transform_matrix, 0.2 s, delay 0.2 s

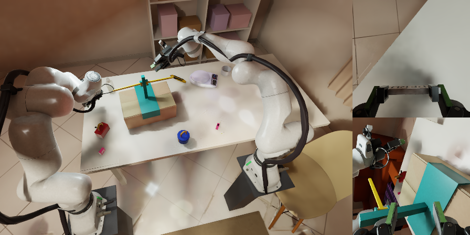R 682 -2 271, -15 85 -50, 35 -43 -83, 50. L 635 442 106, 32 33 -89, 64 -77 -5, 75. Camera -306 84 1084, 57 -13 -81, -23 -97 0
right matrix: 0.925 0.350 -0.149 0.682 0.299 -0.427 0.853 -0.002 0.235 -0.834 -0.500 0.271; gripper: 0.050
left matrix: 0.697 0.640 0.322 0.635 0.553 -0.766 0.327 0.442 0.456 -0.050 -0.889 0.106; gripper: 0.075

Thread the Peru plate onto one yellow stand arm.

right matrix: 0.925 0.348 -0.149 0.681 0.299 -0.428 0.853 -0.002 0.233 -0.834 -0.500 0.271
left matrix: 0.826 0.349 0.443 0.562 0.308 -0.937 0.163 0.396 0.472 0.002 -0.881 0.191; gripper: 0.035
